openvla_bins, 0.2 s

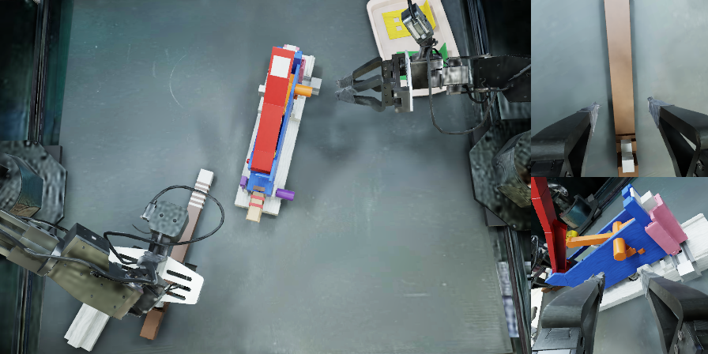R 126 -144 792, -97 3 24, 18 -56 81, 31. L -161 154 819, 8 0 100, 95 30 -8, 46. Camera 874, -1 -24 -97

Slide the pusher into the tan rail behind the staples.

128 128 128 128 128 128 132 128 128 135 128 128 128 194
